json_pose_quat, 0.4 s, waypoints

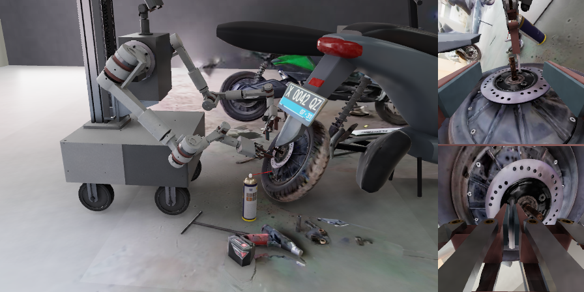R 585 38 248, 80 43 -43, -15 83 54, 5. L 595 163 316, 2 -90 -43, -47 37 -80, 78. Camera 514 -1775 953, -9 93 -34, 99 10 0
{"right": {"position": [0.585, 0.038, 0.248], "rotation": [0.451, 0.062, 0.843, 0.286], "gripper": 0.005}, "left": {"position": [0.595, 0.163, 0.316], "rotation": [0.119, 0.211, -0.820, 0.519], "gripper": 0.078}}

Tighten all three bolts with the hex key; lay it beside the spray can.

{"right": {"position": [0.586, 0.054, 0.255], "rotation": [0.445, 0.100, 0.864, 0.213], "gripper": 0.000}}
